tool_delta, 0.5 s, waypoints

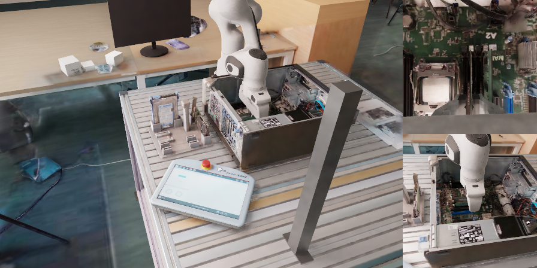R 213 766 1141, 1 100 3, 33 2 -95, 8. Camera 812, 0 60 80, 100 0 0

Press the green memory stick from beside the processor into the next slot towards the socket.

R500504497500500500508
